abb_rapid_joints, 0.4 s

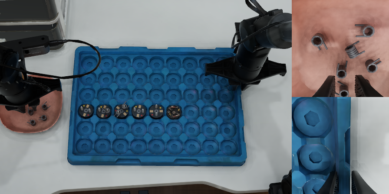R joints 10 106 -45 -3 31 20, 271 -249 30, 1 0 -100, -9 -100 0, 12. L joints -21 103 -41 5 32 -34, 249 207 42, 0 0 -100, 12 -99 0, 18. Camera -160 -11 970, 40 -3 -91, -8 -100 0
T_ROB_R: MoveAbsJ [9.5,106.3,-44.6,-3.3,31.4,20.0], vmax, fine, tool0;
T_ROB_R: g_MoveTo 11.8;
T_ROB_L: MoveAbsJ [-21.0,102.6,-41.0,5.0,31.5,-33.8], vmax, fine, tool0;
T_ROB_L: g_MoveTo 18.1;

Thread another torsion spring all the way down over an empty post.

T_ROB_R: g_MoveTo 0.0;
T_ROB_L: MoveAbsJ [-20.5,105.2,-40.5,5.9,28.7,-33.5], vmax, fine, tool0;
T_ROB_L: g_MoveTo 18.2;
